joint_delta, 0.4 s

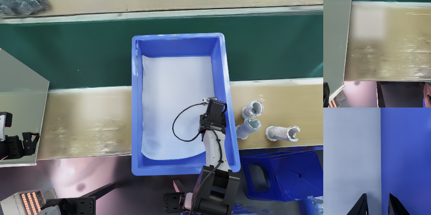R joints -17 101 54 -17 15 -24, 356 -401 37, 34 -37 -87, 0 -92 39, 23. L joints 13 77 98 -85 6 10, 270 294 315, 46 -1 -89, 2 -100 2, 98. Camera 179 -148 965, 25 -1 -97, -5 -100 0

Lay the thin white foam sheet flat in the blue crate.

R511468506462508507501
